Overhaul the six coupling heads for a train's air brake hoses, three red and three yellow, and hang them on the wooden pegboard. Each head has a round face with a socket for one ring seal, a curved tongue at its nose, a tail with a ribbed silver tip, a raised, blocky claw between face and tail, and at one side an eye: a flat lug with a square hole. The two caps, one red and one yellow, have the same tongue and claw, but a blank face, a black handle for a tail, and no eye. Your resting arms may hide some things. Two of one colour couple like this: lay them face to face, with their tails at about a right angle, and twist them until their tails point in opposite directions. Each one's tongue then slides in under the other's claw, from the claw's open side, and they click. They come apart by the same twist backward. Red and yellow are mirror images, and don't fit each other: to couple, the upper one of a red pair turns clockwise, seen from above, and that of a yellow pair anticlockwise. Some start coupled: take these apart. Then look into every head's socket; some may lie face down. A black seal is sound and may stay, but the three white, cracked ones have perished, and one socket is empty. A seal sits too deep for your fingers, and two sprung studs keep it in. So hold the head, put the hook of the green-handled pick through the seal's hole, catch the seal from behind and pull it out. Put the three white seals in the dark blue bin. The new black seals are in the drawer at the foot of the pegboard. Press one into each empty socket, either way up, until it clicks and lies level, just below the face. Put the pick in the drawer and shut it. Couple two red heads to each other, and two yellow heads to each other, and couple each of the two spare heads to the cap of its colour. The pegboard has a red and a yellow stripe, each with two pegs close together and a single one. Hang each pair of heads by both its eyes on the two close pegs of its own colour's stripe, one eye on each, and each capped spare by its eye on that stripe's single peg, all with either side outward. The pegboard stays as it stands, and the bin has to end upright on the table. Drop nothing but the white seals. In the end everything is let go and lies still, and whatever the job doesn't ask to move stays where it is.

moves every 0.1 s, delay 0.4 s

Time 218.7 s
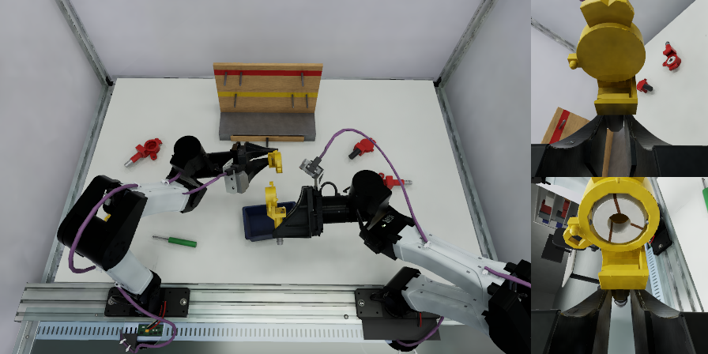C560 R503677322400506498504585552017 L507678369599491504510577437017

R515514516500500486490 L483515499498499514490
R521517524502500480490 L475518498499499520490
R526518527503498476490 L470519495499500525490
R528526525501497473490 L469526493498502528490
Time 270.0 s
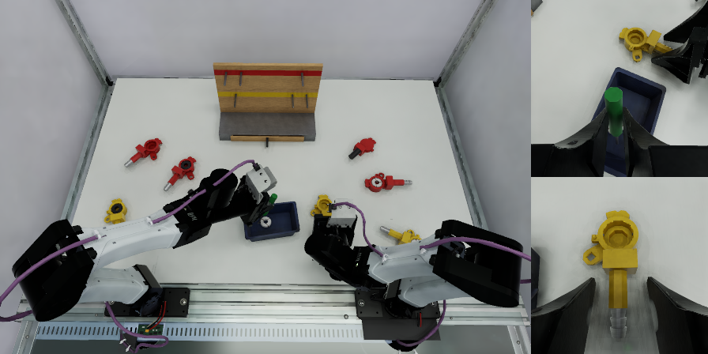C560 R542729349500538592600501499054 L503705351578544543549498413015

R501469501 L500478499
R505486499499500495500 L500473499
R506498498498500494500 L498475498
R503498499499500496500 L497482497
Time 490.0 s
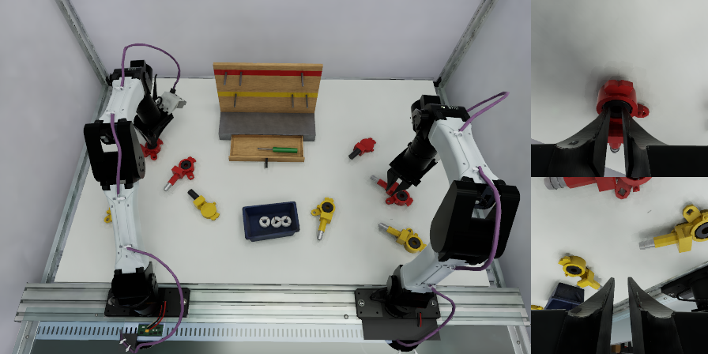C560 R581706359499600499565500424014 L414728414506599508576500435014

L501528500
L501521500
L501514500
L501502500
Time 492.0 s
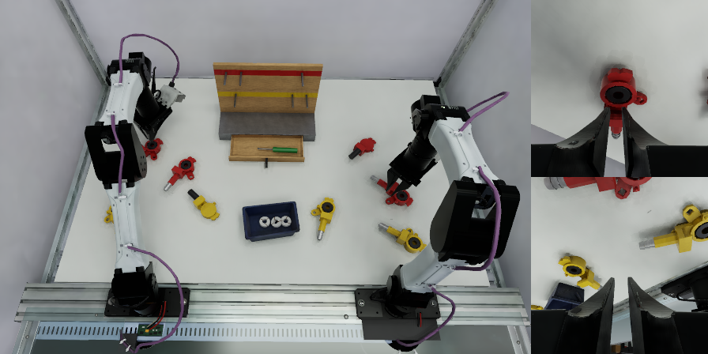C560 R581706359499600499565500424014 L415722414506600506576499435014

L499499502
hold
hold
hold
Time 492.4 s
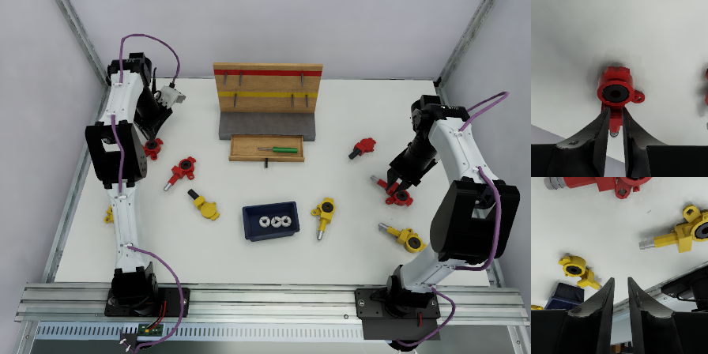C560 R581706359499600499565500424014 L415722414506600506576499435013

hold
hold
R493501503502498499517
R486502506504496498517
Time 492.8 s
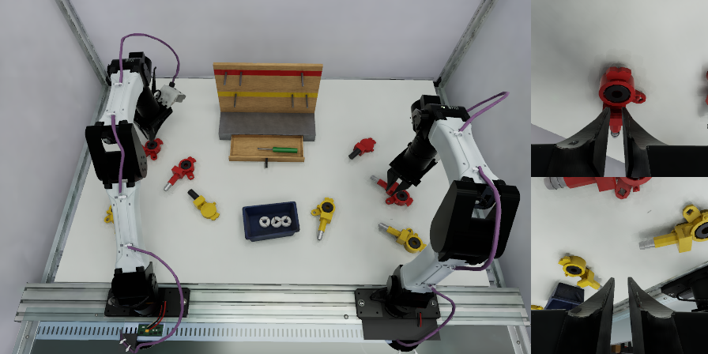C560 R581706359499600499565500424014 L415722414506600506576499435013

R473504512508492496512
R463505515512490494500
R464504516513491494500
R465501519515492494500
R466501522516493493500
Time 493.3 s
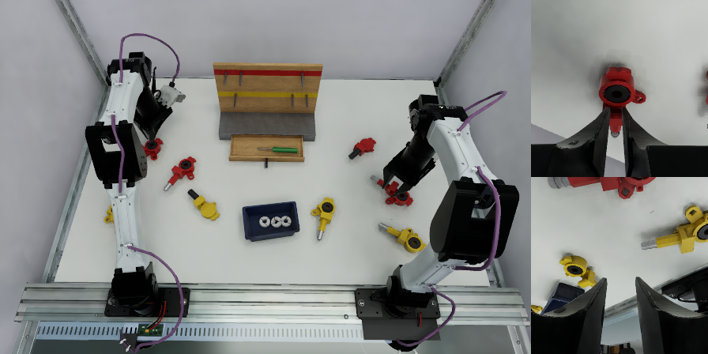C560 R579706360500600500567500426030 L415722414506600506576499435013

R467502522515493493500
R463503522516492493500
R463503524517492494500
R466504523516493494500
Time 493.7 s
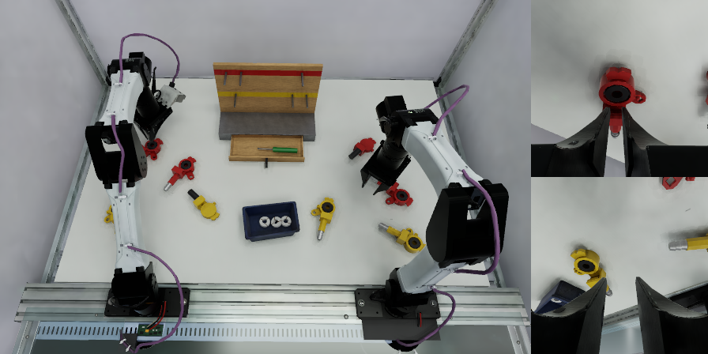C560 R566708364504599511577504437030 L415722414506600506576499435013

R464505524516492494500
R463507525516492493500
R464508525515492493500
R462507526515492493500
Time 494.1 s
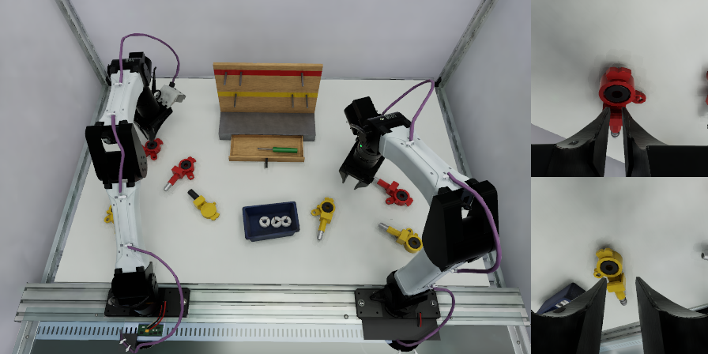C560 R553709368507597525585507448030 L415722414506600506576499435013

R461504528517492494500
R462501529517492494500
R457498532519491495500
R455495535520491495500
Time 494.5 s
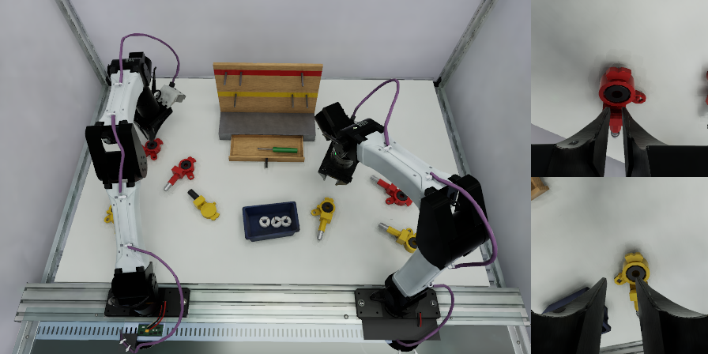C560 R542712372509593536591507459030 L415722414506600506576499435013

R456493534520491496500
R455493534520490496500
R455493533520489495500
R456492532519489495500
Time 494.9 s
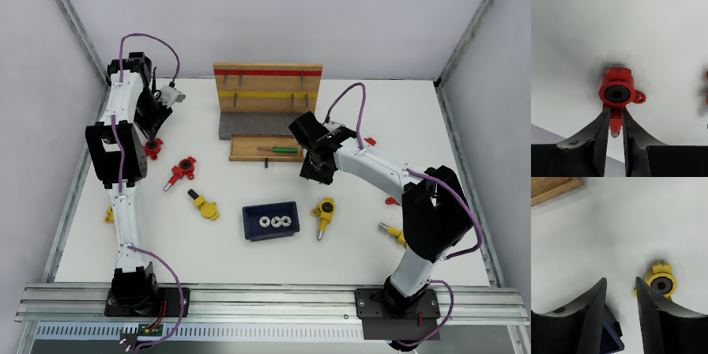C560 R530715376510588546595505469030 L415722414506600506576499435013

R458492530519490496500
R462491528517491497500
R467489526516493498500
R470488525515494498500
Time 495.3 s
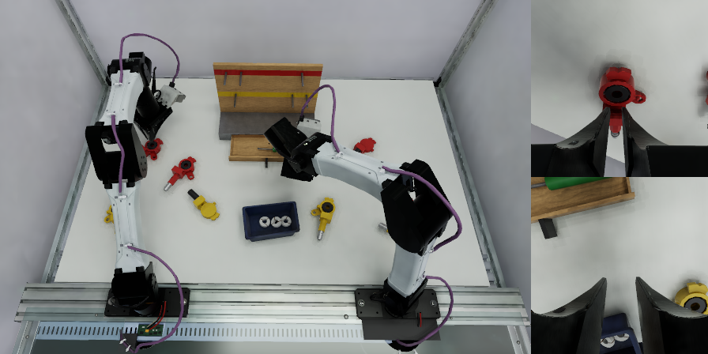C560 R518717381508581558598503481030 L415722414506600506576499435013

R474488521513495499500
R478488518511496499500
R481489516510497499500
R482489515510497500500
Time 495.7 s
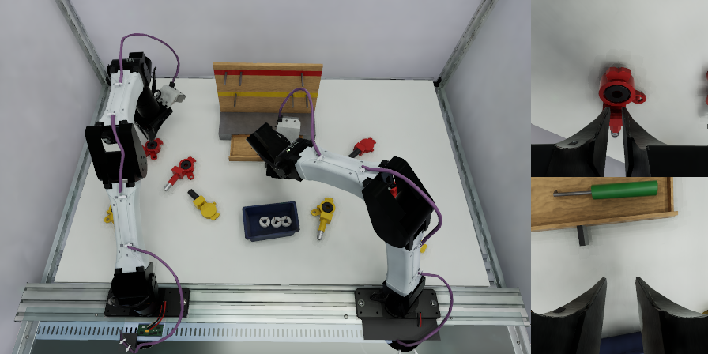C560 R510719386506575566600501490030 L415722414506600506576499435013

R482490515509497500500
R481490514509497500500
R481491514509497500500
R483490512509498500500
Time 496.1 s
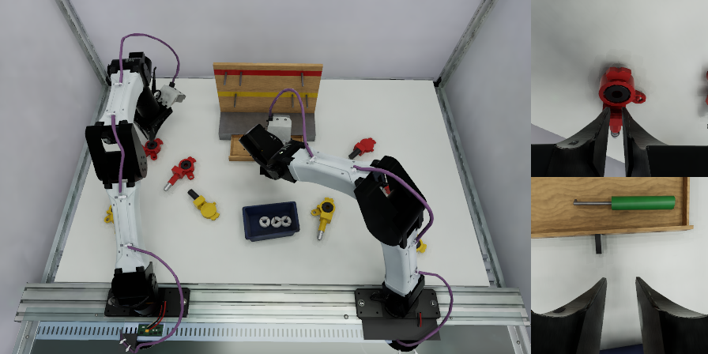C560 R506718388505572570600499494030 L415722414506600506576499435013

R485490511508499501500
R488489511507499501500
R489488511506500502500
R489489510506500502500
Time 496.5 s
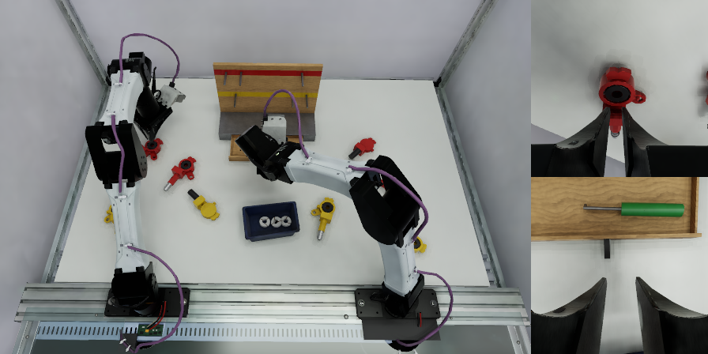C560 R504719389504570572600498497030 L415722414506600506576499435013

R490489510506500502500
R492492508505500501500
R494495504503500501500
R497497502
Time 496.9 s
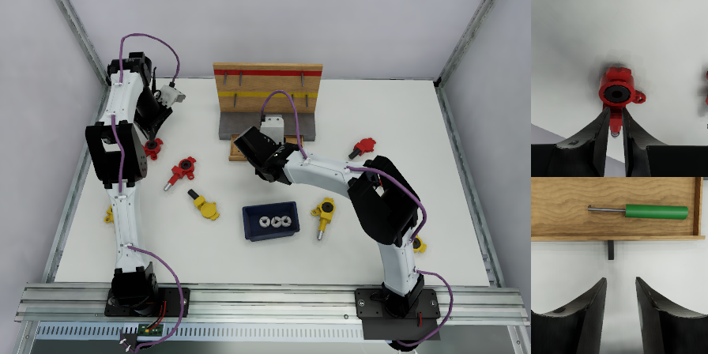C560 R503718390503568573600498497030 L415722414506600506576499435013

hold
hold
hold
R500504501503500500500
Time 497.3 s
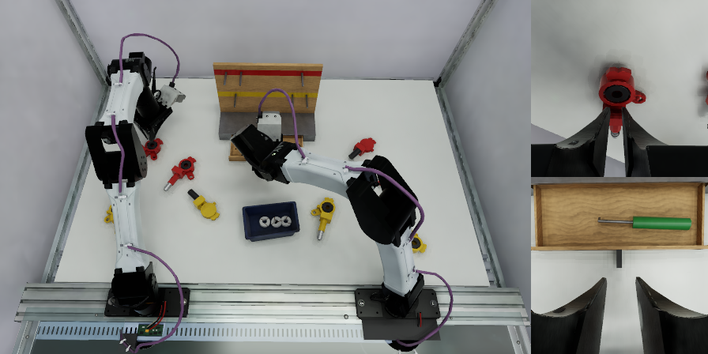C560 R501716392502565576600499497030 L415722414506600506576499435013

R500508503507500500500
R501518506514500499500
R503530506519501498500
R504533508520501498500
R501529513520501499500
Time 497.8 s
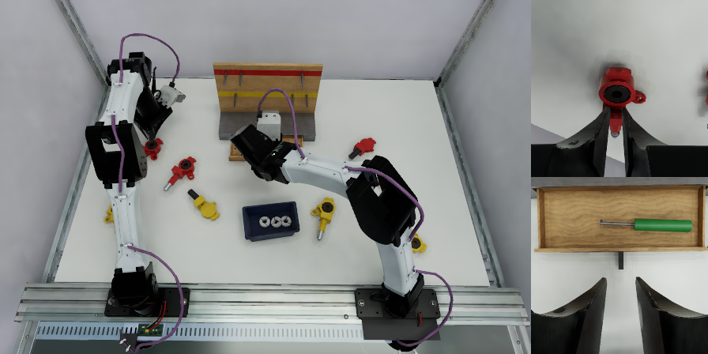C560 R500715393502563578600501497030 L415722414506600506576499435013

R500518517515501501500
R501509518511501502500
R502503518507501502500
R504502517504500501500
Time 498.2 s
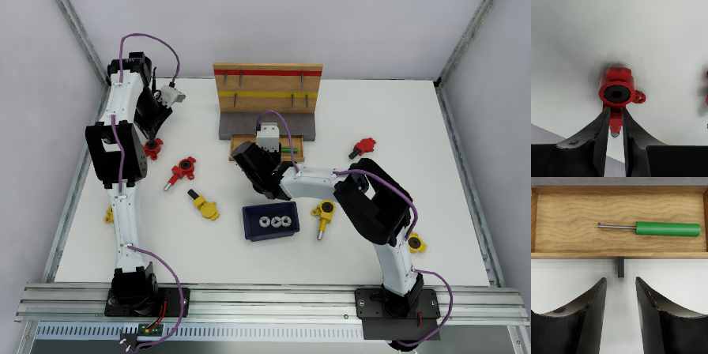C560 R501726394503550586600497498030 L415722414506600506576499435013

R507504519
R507503521
R504500523
R503499524
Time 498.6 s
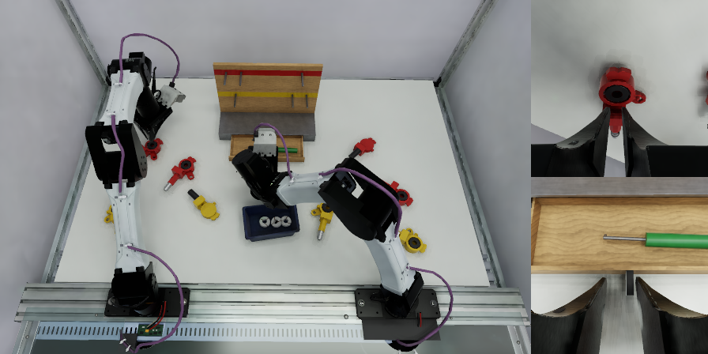C560 R499728398502542591600499498030 L415722414506600506576499435013

R503499525
R503499525
R503499525
R502499524
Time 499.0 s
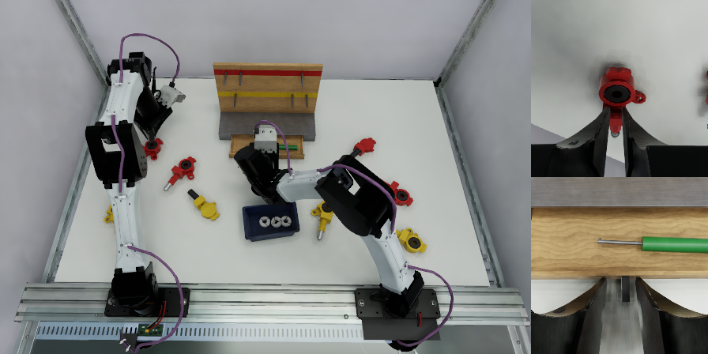C560 R500729403504541591600497497030 L415722414506600506576499435013

R502499523
R502499521
R502499518
R502499516
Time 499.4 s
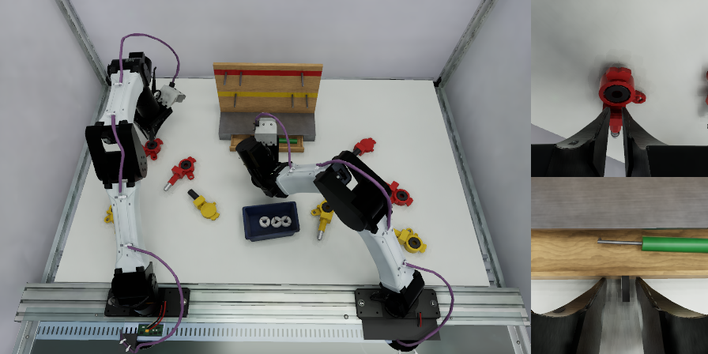C560 R500729409504541591600498497030 L415722414506600506576499435013

R502499515
R502499515
R502499515
R502499515
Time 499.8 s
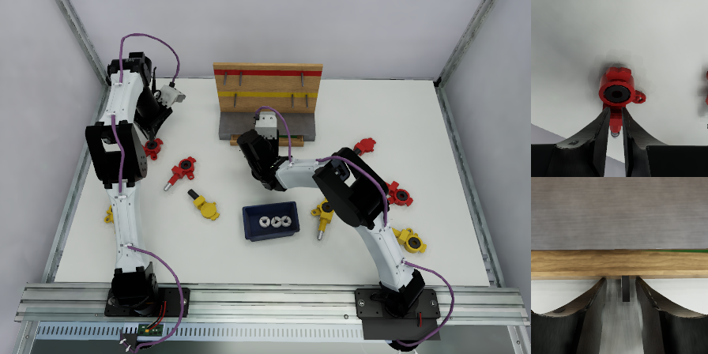C560 R500729414504540591600497496030 L415722414506600506576499435013

R502499513
R502499511
R502499508
R502499508
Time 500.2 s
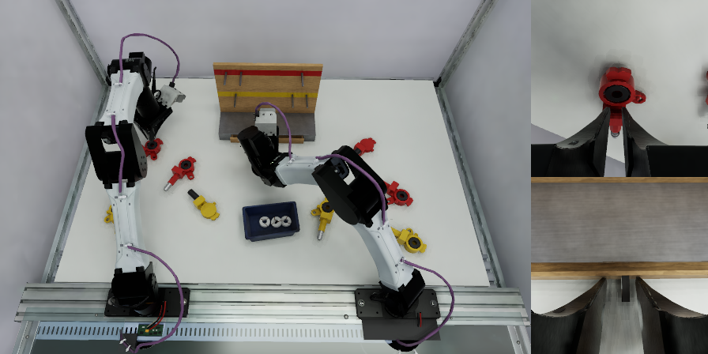C560 R500729417504541591600497496030 L415722414506600506576499435013

R502499508499499503500
R502499508499499503500
R502499503499499503500
R502498498500499503500
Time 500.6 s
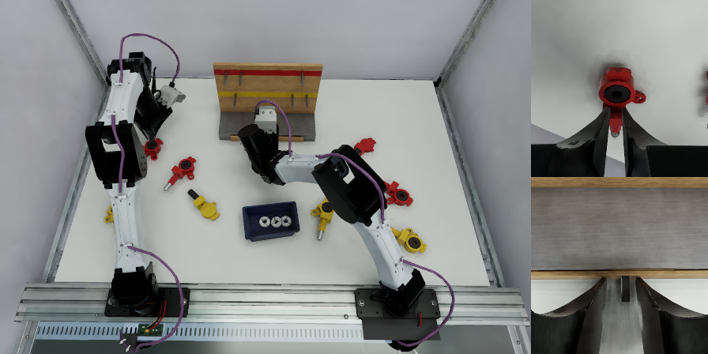C560 R500729418504541591600497497030 L415722414506600506576499435013

R502494489498500503500
R502489481497500503500
R502477475490500503500
R502464471484500503500
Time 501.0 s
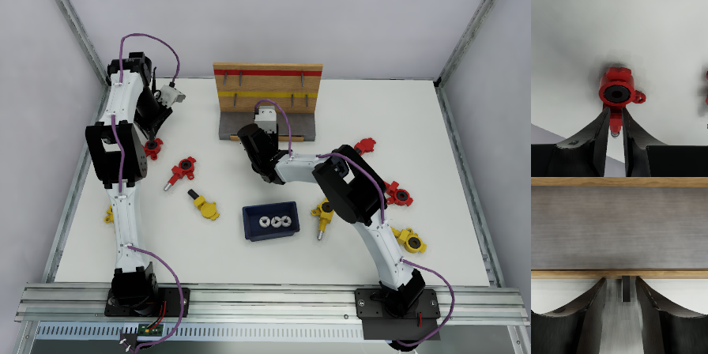C560 R500730418504542591600496497030 L415722414506600506576499435013

R500457473482499503500
R497455477483499504500
R499471479487499502500
R504489479489500500500
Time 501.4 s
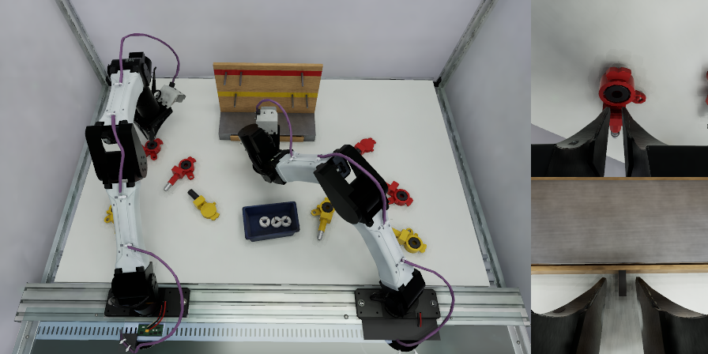C560 R502728414505548588600496496030 L415722414506600506576499435013

R507500481492500498500
R505499485494500499500
R502495489497500501500
R501493490
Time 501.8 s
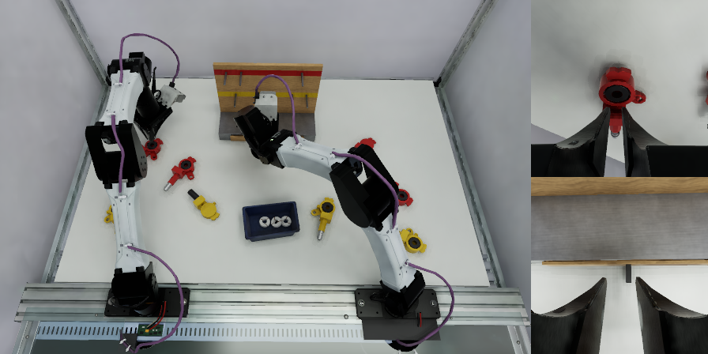C560 R499717412502556583600500497030 L415722414506600506576499435013

R500491492
R500491494
R500494495
R501501497
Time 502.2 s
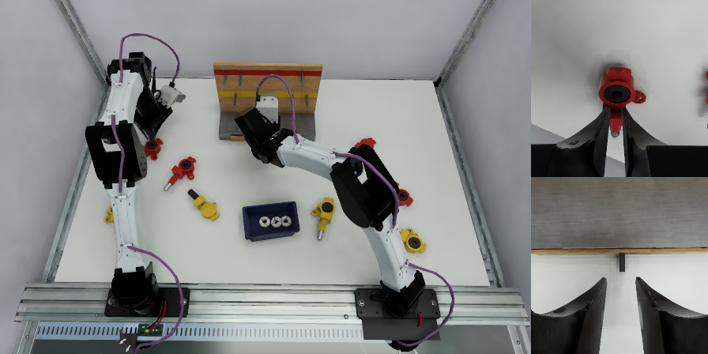C560 R501719410504560580600498497030 L415722414506600506576499435013

R502508497
R502510497
R501507498
R500505500
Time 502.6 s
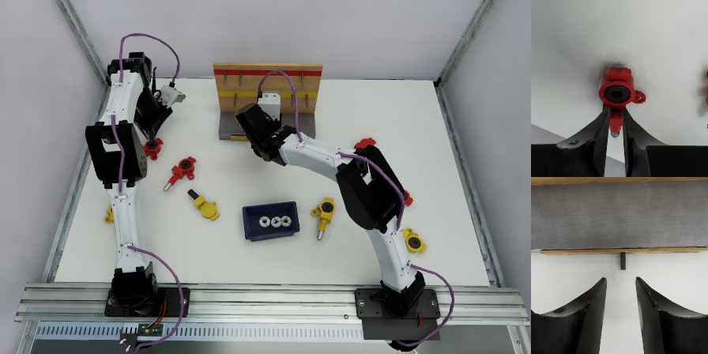C560 R501714410502559581600501496030 L415722414506600506576499435013

R499503500
R499503500
R499503500
R499503500
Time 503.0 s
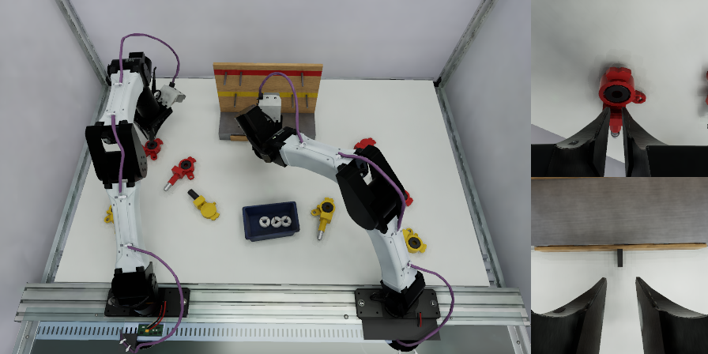C560 R501716409503560580600500496030 L415722414506600506576499435013

R499503501
R499502501
R499503500
R499502501
R499502501
R499502501
R508498498500501499500 L501499499500504500540
R516494496500502499500 L501498499500507500540
R529488493500504499500 L503496497500511500529
R539477492501506500500 L505493494500515501500
R544461493503508503500 L506492492500518501500
R535458499505507504500 L507490493501515501500
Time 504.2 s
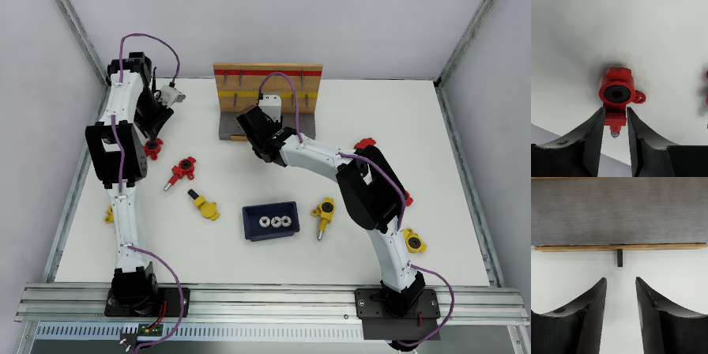C560 R502717408504560580600499496030 L415722414506600506575499434052

R536463495501508504500 L511481492504519501500
R538473489496508503500 L514475490505522501500
R537488475487509503500 L519473483505527501500
R533495465480508504500 L522473482506530501500
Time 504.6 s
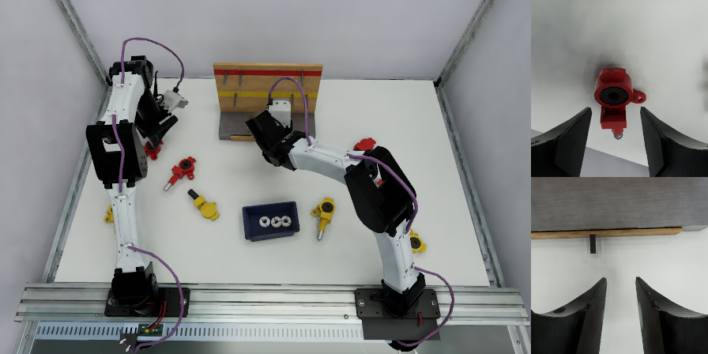C560 R510716405507562578600497493030 L415724412506600502568497427053

R526499455478507506524 L523478481506528501500
R520500449478506506524 L521482482506526501500
R518497449481506507517 L519486485506523501500
R520496448483506506500 L518488485505522501500
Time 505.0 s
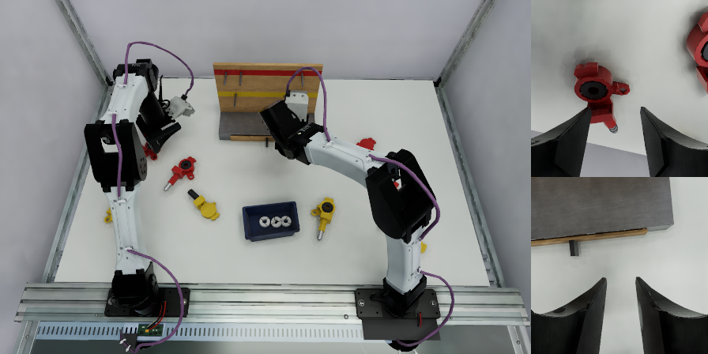C560 R520710401511567573599499486030 L419721406507600499550496414053

R521499446483506505500 L518489485505521501500
R521501445482505505500 L519489483505520501500
R517500457486505504500 L514489487505516501500
R516500456486504504500 L514489487505516501500
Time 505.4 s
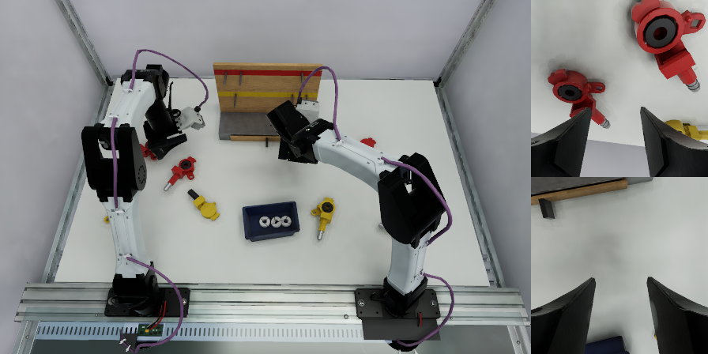C560 R524712388510580559598501482054 L426718398506600498530497405053

R517500455486505504500 L515490486505516502500
R519501448484505504500 L517493480504518502500
R516498457487504504500 L514492484504515502500
R516498457486505504500 L515492485504516501500
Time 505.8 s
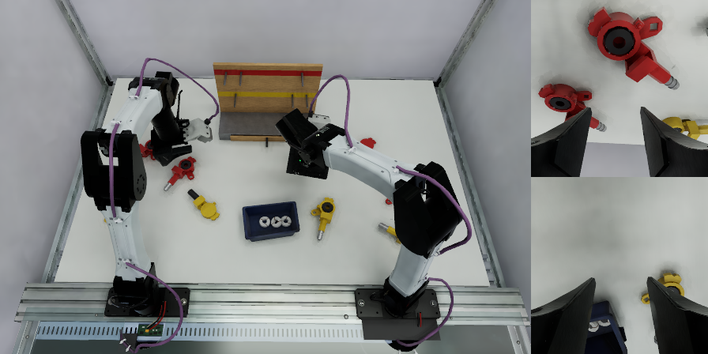C560 R528713376509588547598501479054 L431716393506600499514498401053

R516500455484505504500 L514493484504517501500
R518503450482505504500 L516496479503519502500
R519504449478506505500 L521496474503523502500
R518504451476507505500 L523495473504525502500
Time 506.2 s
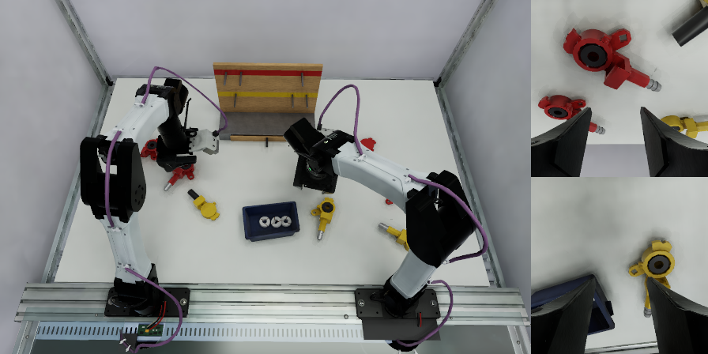C560 R532714365506593536597502476054 L435715388506600499500499400053

R513502463481506504500 L516496480504520501500
R510501471484505503500 L514497482504520501500
R507499478487504503500 L512498485503519501500
R507499483489503502500 L512500485502518502500
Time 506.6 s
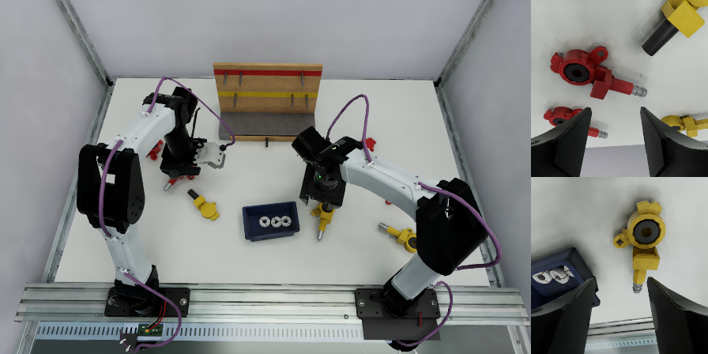C560 R535716354504597522596502473054 L440715381504600497484498401053

R508499486491503501500 L513500485502519502500
R507499487493502500500 L509500487503518502500
R507500489494502499500 L506501488503517502500
R508500490494501498500 L505500490503515501500
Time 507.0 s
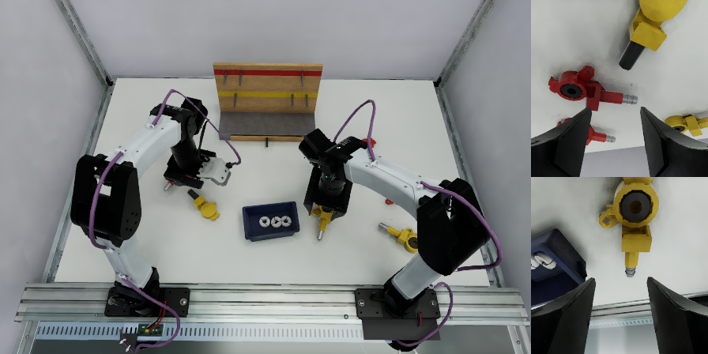C560 R536717348500600509595503470054 L446715374504600497464499407053

R508500490495501498500 L505500492503516501500
R508500490495501498500 L505501492502518501500
R507500492496501498500 L505502492502519502500
R505500493497501499500 L504501494502518502500
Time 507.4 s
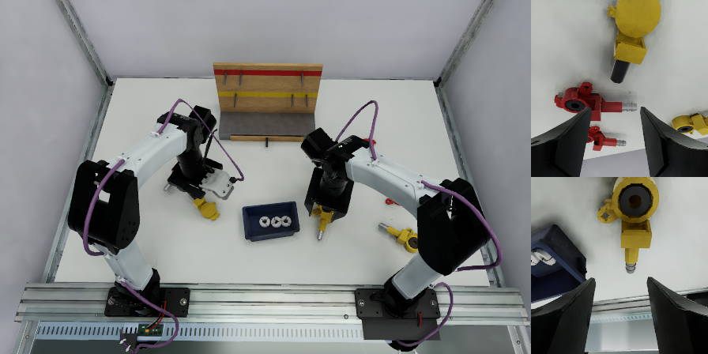C560 R536717347499600507595504469054 L449716370502600498450499413053

R503500496 L502501495502516501500
R502500498 L500500497502512501500
L500500497502508501500
L499499497502505501500
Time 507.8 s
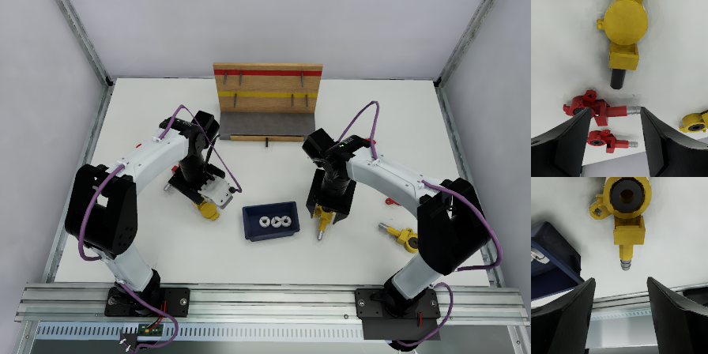C560 R538717345500600503595501468054 L451717368501600497438499421053

R499499501 L499499497502504501500
R499498501 L499499497502503501500
R499498501 L499499497502503501500
R499499501 L499499497
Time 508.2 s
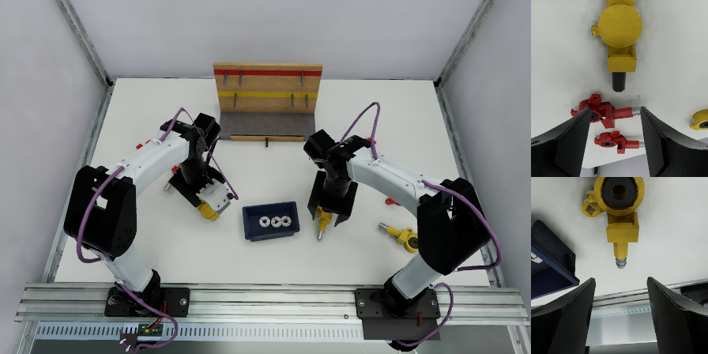C560 R538717345501600502595500468054 L451717368501600498432499426053

R499498501
R499499501
R499499501
hold
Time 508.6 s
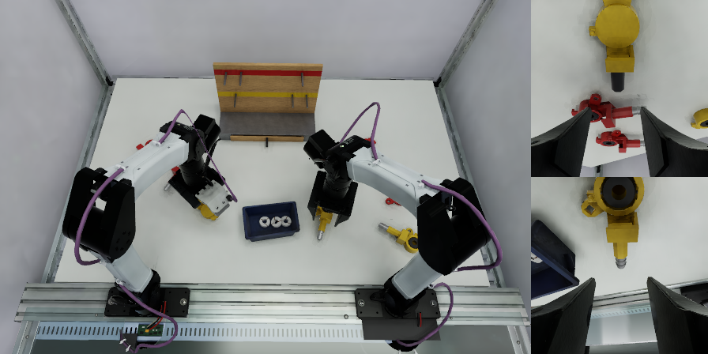C560 R538717345501600502595500468054 L451716368501600499431500428053

hold
hold
R499505499 L499506501
R498511498 L498511502
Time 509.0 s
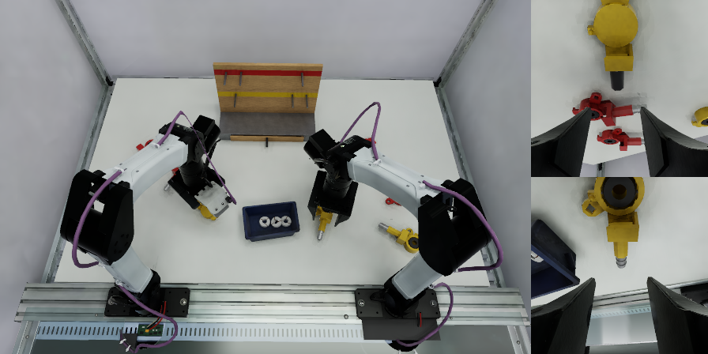C560 R538717345500600502595500468054 L451716368500600500430500428053

R498520495 L496520505
R497524495 L494526507501499501500
R495523497 L494526508
R493520500 L495525507
R493518503 L495521508
R494517503 L495519507
R495515502 L495516506
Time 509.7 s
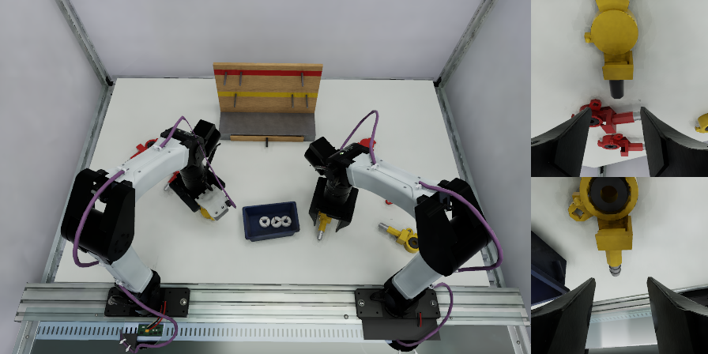C560 R539723342501600501595499468054 L450722367500600500429500429053

R496515502 L495515505
R496515501 L495515504
R497516500 L495515503
R498514500 L495514502
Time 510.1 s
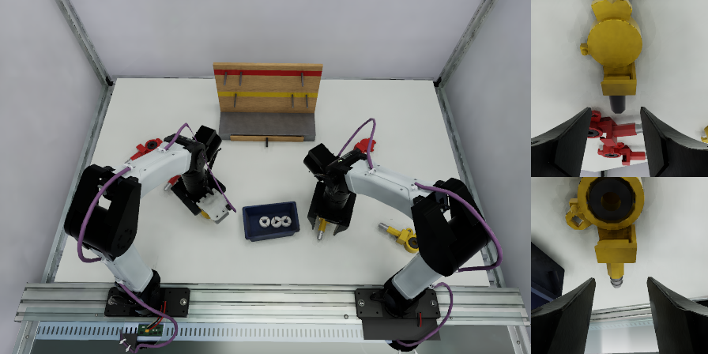C560 R538727342499600503595502468054 L450726368500600502429501430053

R498513499 L495512502
R498512499 L495511502
R498510499 L494509501
R498509499 L494508501
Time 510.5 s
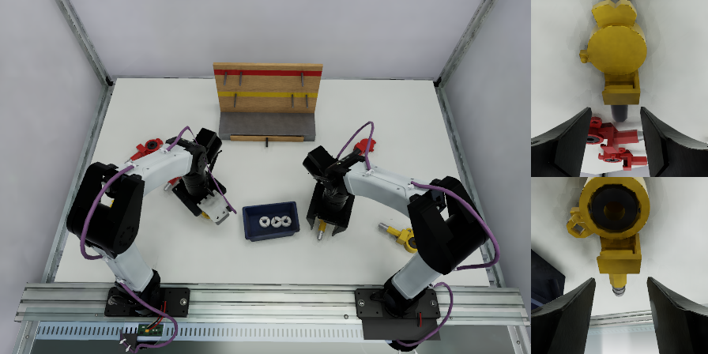C560 R538729342499600504595502468054 L450729369500600502429502430053

R498507499 L494507500
R499507498 L494507500498498501500
R499507498497500498500 L494507500498498501500
R499507498497500498500 L495506500
